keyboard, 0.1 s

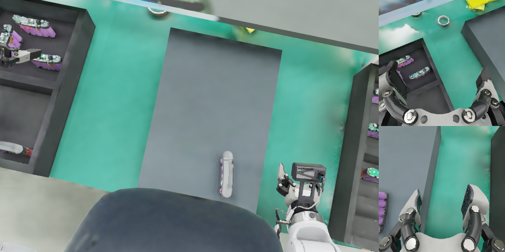R 278 851 78, 7 52 85, 100 -1 -8, 73. L -383 669 358, 48 58 66, 81 0 -58, 121. Camera 1068, 0 98 22, 100 0 0

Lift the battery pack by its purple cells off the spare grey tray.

R> a15 f7 s14 i1 q2
